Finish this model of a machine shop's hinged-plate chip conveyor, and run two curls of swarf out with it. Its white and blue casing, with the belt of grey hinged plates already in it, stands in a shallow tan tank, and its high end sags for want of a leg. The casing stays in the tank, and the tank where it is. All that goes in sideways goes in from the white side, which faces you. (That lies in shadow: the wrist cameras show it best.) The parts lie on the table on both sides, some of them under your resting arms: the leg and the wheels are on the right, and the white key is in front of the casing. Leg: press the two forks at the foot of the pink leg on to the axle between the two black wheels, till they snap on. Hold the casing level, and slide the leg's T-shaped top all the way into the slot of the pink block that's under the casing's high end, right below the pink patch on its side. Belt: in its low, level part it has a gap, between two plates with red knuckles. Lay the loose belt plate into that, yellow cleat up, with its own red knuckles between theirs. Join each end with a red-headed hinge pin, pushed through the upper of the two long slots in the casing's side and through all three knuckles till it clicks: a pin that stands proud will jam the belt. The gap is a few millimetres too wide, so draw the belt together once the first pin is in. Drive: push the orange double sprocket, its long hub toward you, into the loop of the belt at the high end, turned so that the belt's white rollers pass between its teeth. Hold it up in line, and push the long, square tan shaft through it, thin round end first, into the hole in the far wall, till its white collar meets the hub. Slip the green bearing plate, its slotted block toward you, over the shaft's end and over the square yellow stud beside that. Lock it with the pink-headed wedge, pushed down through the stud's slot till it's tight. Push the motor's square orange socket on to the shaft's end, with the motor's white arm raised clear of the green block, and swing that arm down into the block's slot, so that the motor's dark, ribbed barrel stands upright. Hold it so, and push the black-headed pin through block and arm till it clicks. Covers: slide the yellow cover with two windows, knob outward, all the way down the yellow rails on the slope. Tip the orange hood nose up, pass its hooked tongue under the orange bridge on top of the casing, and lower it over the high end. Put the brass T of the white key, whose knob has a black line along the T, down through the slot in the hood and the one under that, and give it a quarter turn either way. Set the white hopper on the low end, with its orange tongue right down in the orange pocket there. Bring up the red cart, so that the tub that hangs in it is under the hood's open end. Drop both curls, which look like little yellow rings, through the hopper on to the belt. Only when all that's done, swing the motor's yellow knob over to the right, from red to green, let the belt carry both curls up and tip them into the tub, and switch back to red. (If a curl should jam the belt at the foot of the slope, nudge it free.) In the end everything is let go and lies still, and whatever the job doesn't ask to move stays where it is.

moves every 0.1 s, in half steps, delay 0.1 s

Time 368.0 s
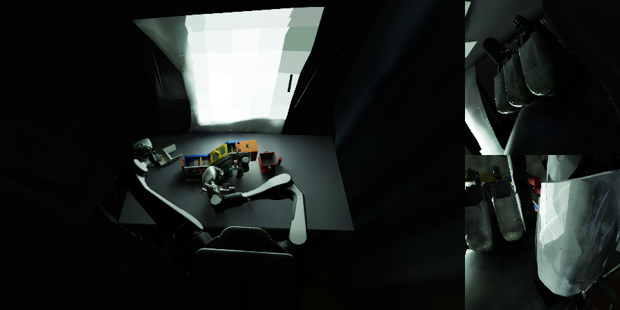C558 R494785390526592529547514413045 L403781427544583535438500579035

R498516499504498491492
R500514500505496489492
R502516501502496490494
R504518501500498490500
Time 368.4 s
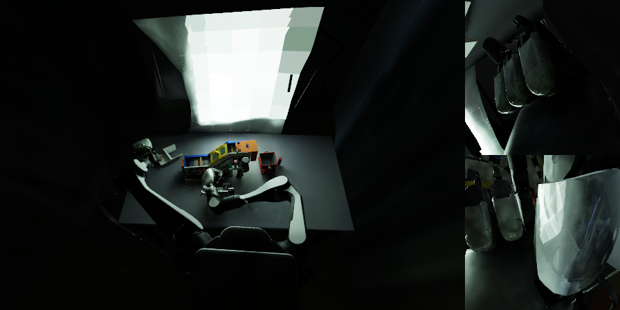C558 R495788391532589532550513414038 L403781427544583535438500579035

R504516501502498490500
R502516501502498490500
R501514498501498491500
R498508499
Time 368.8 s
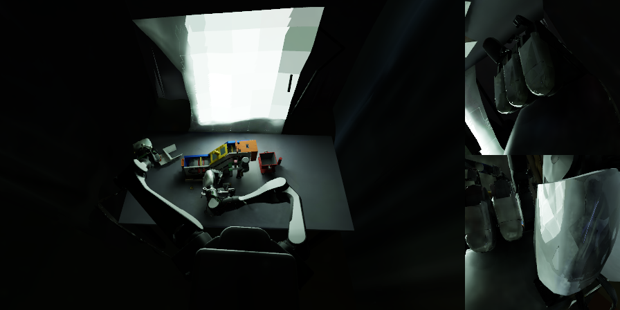C558 R496791392538586533552510415038 L403781427544583535438500579035

R497502498
hold
hold
R503518502
R507534505
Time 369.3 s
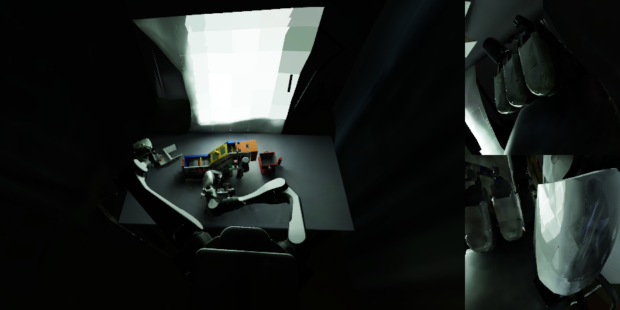C558 R495791392538586534552511415038 L403781427544583535438500579035

R512542504
R510536502
R508528503
R505522503
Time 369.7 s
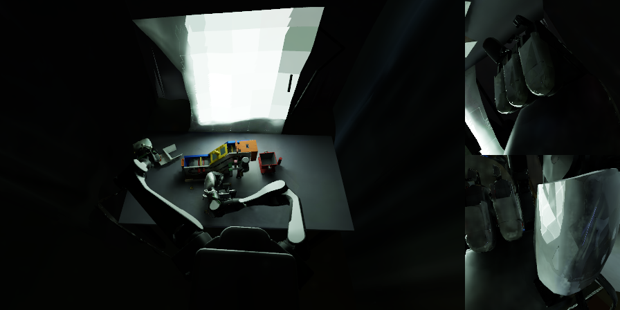C558 R497798393539586533552510415038 L403781427544583535438500579035

R503518502
R503516502
R503516502
R503516502
